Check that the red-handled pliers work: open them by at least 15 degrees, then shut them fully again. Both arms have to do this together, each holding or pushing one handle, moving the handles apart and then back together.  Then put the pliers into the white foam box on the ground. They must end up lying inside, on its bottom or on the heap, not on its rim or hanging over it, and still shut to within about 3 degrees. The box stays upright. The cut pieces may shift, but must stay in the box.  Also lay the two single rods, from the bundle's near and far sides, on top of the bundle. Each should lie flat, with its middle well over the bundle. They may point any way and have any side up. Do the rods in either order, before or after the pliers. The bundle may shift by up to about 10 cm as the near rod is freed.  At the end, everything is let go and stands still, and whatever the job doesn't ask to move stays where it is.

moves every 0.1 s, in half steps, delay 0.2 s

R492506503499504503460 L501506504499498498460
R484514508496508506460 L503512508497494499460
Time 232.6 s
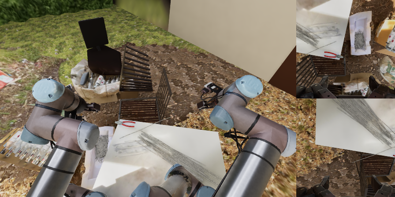C545 R579644377495589546400497495087 L424639367499588548400501495088

R460532518489520512460 L509530520494486496460
R440550527483530519490 L514546529489480493490
R408574541474546528460 L523570547483470489460
R382594550468558537469 L529590560480460486467
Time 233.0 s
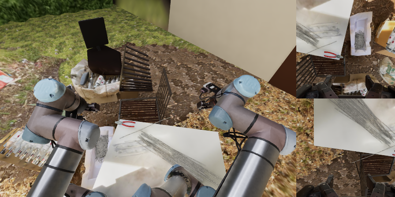C545 R577646379494590544400493500057 L424640369498588547400502492059

R362610559462566543479 L537612574474452481479
R350620563459572546479 L542628583472444480479
R343626566457576547492 L544638589469440479488
R339628567457578547500 L545644592469438477500
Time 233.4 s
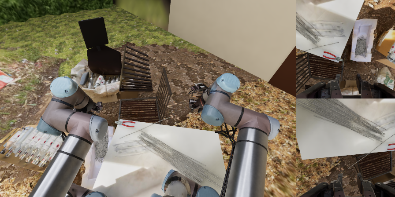C545 R565655384490593535404481521030 L427650375497592540403506478033

R337630568455578547500 L548646594467436478500
R335630568456578549500 L546646594466434476500
R335630566456578549500 L546644596468434475500
R335630566456578549500 L546646596468434475500
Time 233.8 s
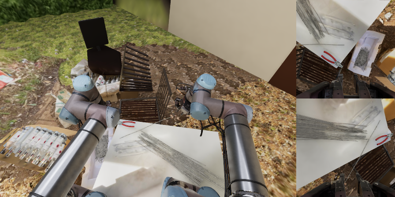C545 R546670392480595523421470554026 L433667386497596526412510453026

R335630566456580549500 L547646598469434477500
R335628568456580549500 L549646597467434478500
R335628568454580550500 L549646597467434478500
R335628568454578550500 L548646595466434476500
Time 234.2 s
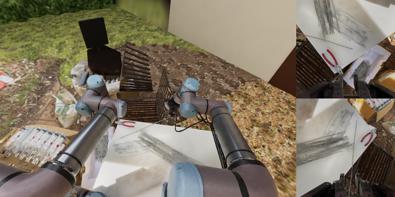C545 R526686400466593515450469581026 L439684397502599513430510430026

R335628568454578550500 L545640586469436477500
R335628568454578550500 L542636577469438477500
R346622562458576549500 L536630561477454483500
R355616557459572546500 L532628548483468489500
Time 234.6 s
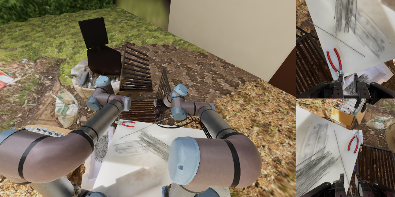C545 R507701409452587512486479597026 L444701409509600500452505412026

R369614548470554536500 L528622531492482494500
R377614541479536524500 L523616517495492498500
R393608533488520515500 L519600506
R406600527494510506500 L517584500
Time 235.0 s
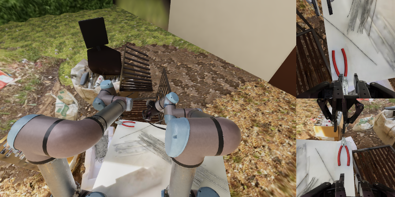C545 R489715417440579515518495598026 L448716415515599495467500406026

R427580521 L512566498
R444564515 L509552497
R459548510 L508542497
R469538509 L508534497
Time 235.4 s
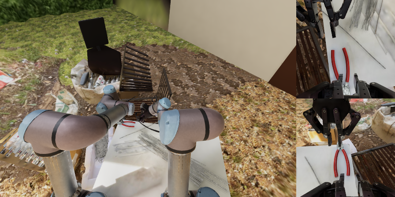C545 R477728420438577515524500597026 L450728416516599494468499405026

R479524505 L506524498
R487516505 L504516499
R492508503 L504510499
R496504501 L502506499
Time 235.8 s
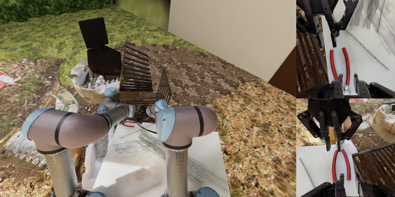C545 R473732421438577515524500597026 L451731415516599494468499405026

L502504499
hold
hold
hold
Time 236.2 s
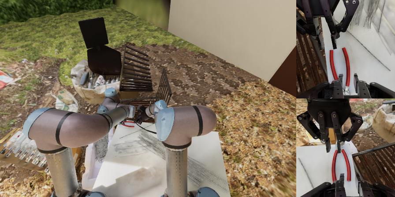C545 R473733421438577515524500597026 L451732415516599494467499405026

hold
R493508505 L503508497
R487514505 L507516495
R481520507 L509526495
R477526506 L511532494
R479526505 L511534496
R479524505 L509532497
R482522504 L508528497
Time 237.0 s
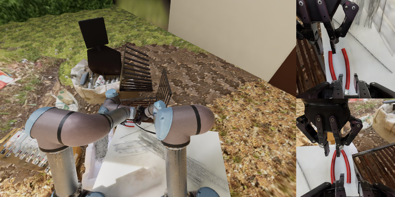C545 R470736422438577516524500597026 L452735415516599494467499405026

R484520503 L506524498
R488516502 L504520499
R490512501 L502516499
R492510501 L502512499
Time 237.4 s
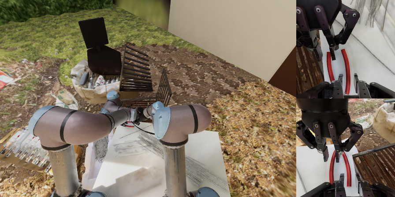C545 R468738422438577516524500597026 L453738414516599494467499405026

R492508503 L502510499
R496506501 L500506500
R496504501 L500504500
hold
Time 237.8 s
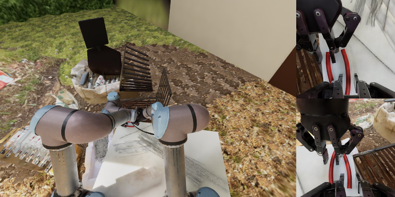C545 R467739422438577516524500597026 L453740414516599494467499405026

hold
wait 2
R500500500500498500473 L500500500502498499474
R502500499500498500473 L500500500502498499474
R502500499500498500473 L500500500502498499474
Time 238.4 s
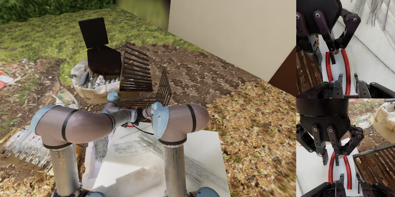C545 R467740423438577516524500597026 L453740414516599494467499405026

hold
R502500499500500500488 L500498500500500500487
R502498499500500500490 L500498500500500500490
R502498499500500500490 L500498500500500500490
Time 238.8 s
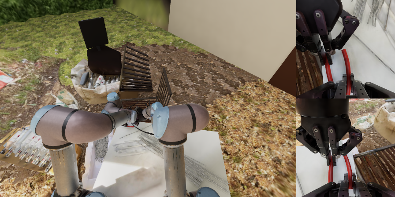C545 R467740422438577515523500597010 L454741414516599495468500405010

R502498499500500500490 L500498500500500500490
R503498501
R503500501
R503500501
R503500501
R501500502
R501500502
R501496502 L497494499
R501492502 L498492501
R503486501 L498484501
R503478501 L500478500
R501478504 L498478501500502500490
R502478506500496500490 L498478501500504500490
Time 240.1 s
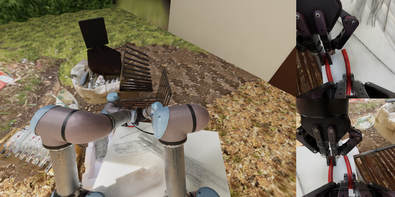C545 R467739422437577515523500597010 L454740414516599494468500405010

R501484510500492500490 L497484499500510500490
R501488515500486500490 L497488497500514500490
R500492519500482500490 L494492496500518500490
R500496523500478500490 L494496494500522500490
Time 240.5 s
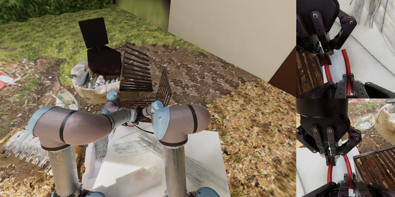C545 R467737423437577514522500598010 L454738414516599494466500406010

R498498524500478500490 L493498492500524500490
R496500525500478500490 L490500491500524500490
R497500520500482500490 L491500493500520500490
R497500516501484502490 L494500494500516500490
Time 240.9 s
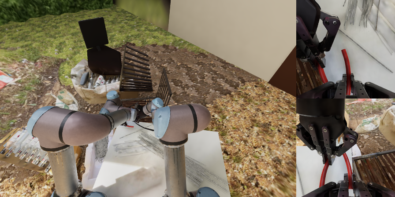C545 R467736425437577508513500599010 L453737413516598492459499409010

R498500511501490502490 L495498498500510500490
R499498509501494502490
R500498506
R499498504
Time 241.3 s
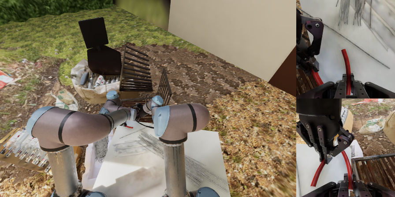C545 R466736427436577504507500600010 L452737412515598491452499412010

hold
hold
hold
R502500499500502500490 L501500502500498500490
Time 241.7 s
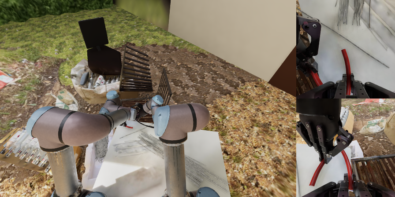C545 R466736427435576503506500600010 L452737412515598491451499413010

R503502497500506500490 L501502502500494500490
R503502490500512500490 L504502505500488500490
R505502485499518498490 L505502507500482500490
R506500481501522497490 L507502508500478500490
R507502476501524497490 L508502510500476500490
R505502477499524498490 L508504510500476500490
R505502479499522498490 L507504508500478500490
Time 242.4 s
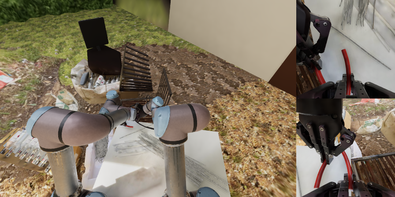C545 R466736426436576507512500599010 L453736413516598492457500410010

R505502483500518500490 L505504507500482500490
R504502486500514500490 L504504505500486500490
R502502489500510500490 L503504503500490500490
R503502490499508498490 L503504501500492500490
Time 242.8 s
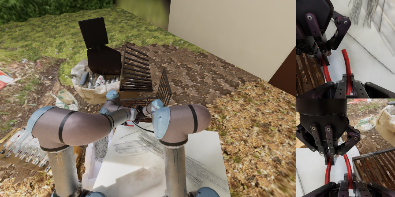C545 R467736423437576513521500598010 L453736414516598494465500406011

R502502495499506498490 L503504501
R503502497 L502504499
R503502497 L502504499
L502504499
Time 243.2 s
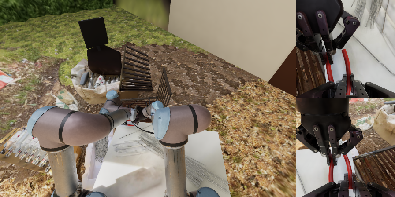C545 R467736422437576515524500597010 L453736415517598495469500405010

L502504499
L502504499
L502504499
L502504499
L502504499
L502504499
L502504499
L499504498
L500504500
R502500499500500500520 L500504500
R502500499500500500520 L500504500
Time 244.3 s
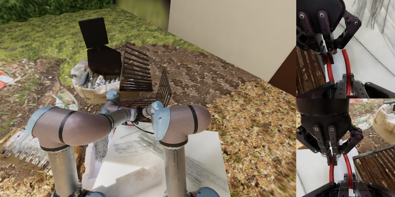C545 R467736422437576516525500597010 L454736415517598495469500405010

R502500499500500500520 L502504499
R502500499500500500520 L502504499
R499500498500500500510 L502504499
L502504499
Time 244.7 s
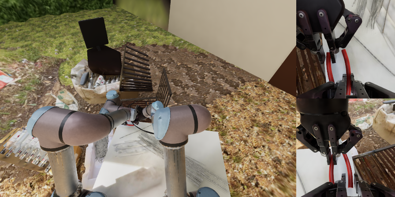C545 R467736422438577516525500597025 L453736415516599495469500405010

L502504499
L502504499
L502504499
L502504499
L502504499
hold
R508490497
R513482495
R533462491
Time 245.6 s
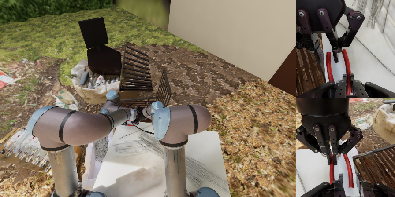C545 R467736422438576516525500597030 L453737415516599495469500405010

R549444489
R562430485 L494490500
R574422482 L485480501
R571430484500490489500 L460456499
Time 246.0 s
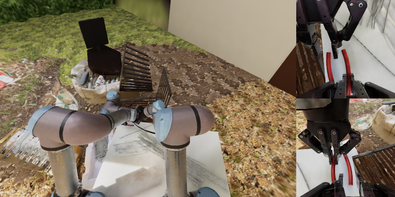C545 R470732421438577516525500597030 L454737415516598495469500405010

R567442485503478478500 L434434500
R561456485503468467500 L395432478507524502490
R557462488505460460500 L361438453511546502490
R555468489506456456500 L333454427516566503490
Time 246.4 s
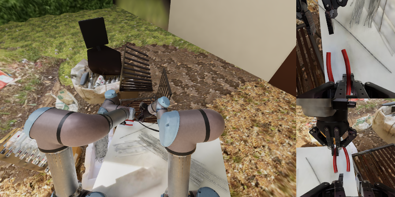C545 R479723419441580513520498598030 L449733414516598494469500405010

R554470490505454454500 L316468405516578503490
R554472490505452454500 L306478394518586502490
R555472489505452454500 L302482389518588502490
R556472491505452454500 L301486385518590502490
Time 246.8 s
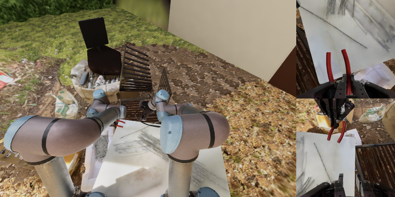C545 R485720418453588507504494600030 L432728407514599496448504415010

R556472491505452454500 L300486383520590502490
R556472491505452454500 L300488383520592503490
R556472491505454454500 L300490383520592503490
R554472492505454454500 L310508388520594503490
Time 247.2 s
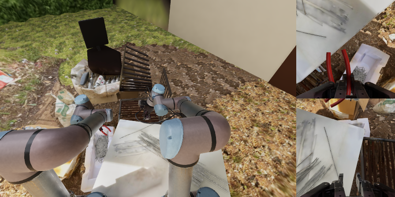C545 R492717417470596501483494598030 L408726394513599498420509441010

R554472492506456456500 L319524394520596503490
R544476493504462463500 L339564404518582502490
R537480496502470470500 L358598414516568503490
R525486498502480480500 L392644434509546501490
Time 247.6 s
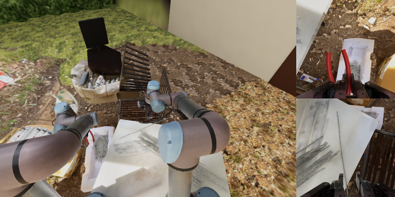C545 R498714415489599500464496593030 L385727380512599502404512476010

R515492499500488489500 L421676451507528502490
R508496499500492494500 L453700470503516501490
R504498501 L474716481502508499490
L490722489
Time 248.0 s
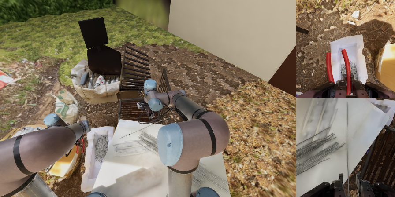C545 R502712415499600500455500589030 L371742372512599504401512499010

L498726494
L501728496
L503730497
L508730499
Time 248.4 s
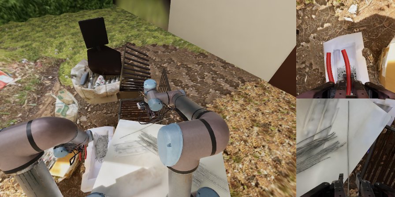C545 R502712415500600500453500588030 L369772371512599504401512502010

L514728504
L522726507
L527724510
L527704510
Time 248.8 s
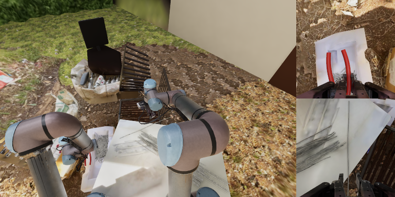C545 R502712415500600500453500588030 L370796371512599504401512502010

L526686508
L522644507
L517610505
L510570505
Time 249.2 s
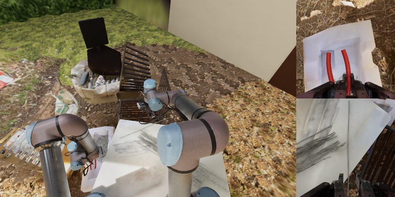C545 R502712415500600500453500588030 L373821372512599504401512502010

L505542502
L501522504
L501510502
L499504503
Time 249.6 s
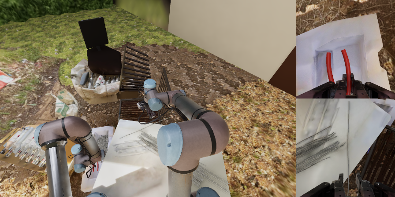C545 R502712415500600500453500588030 L375831372512599504401512502010

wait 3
L499510503
L501520504
L505550507
L507576508
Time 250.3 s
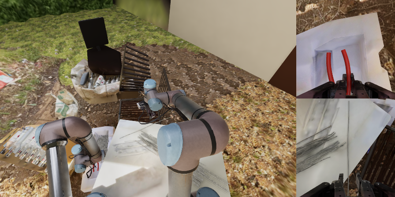C545 R502712415500600500453500588030 L375833372512599504401512502010

L510592509
L512600509
L512598509
L513596508
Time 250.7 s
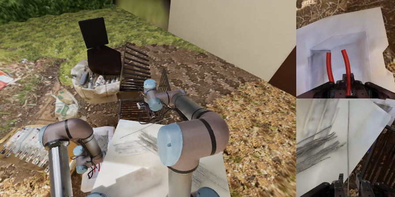C545 R502712415500600500453500588030 L375840373512599504401512502010

L513588506
L513582506
L510566505
L508552504
